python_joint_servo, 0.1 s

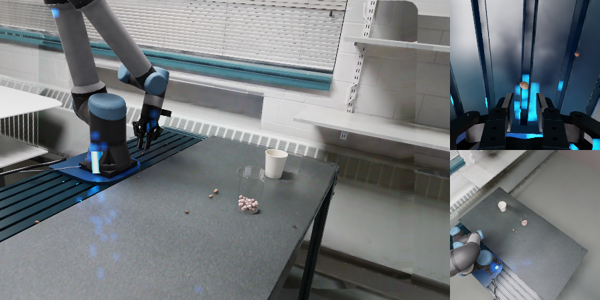R joints -115 -103 153 -122 -100 333, -10 196 41, 2 -36 -93, 100 5 0, 23. Camera 820 -839 532, -39 85 -35, 89 45 9
arm.servo_j([-2.014, -1.792, 2.675, -2.131, -1.741, 5.818])
arm.gripper.move(0.023)

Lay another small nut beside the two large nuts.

arm.servo_j([-2.017, -1.736, 2.704, -2.214, -1.742, 5.814])
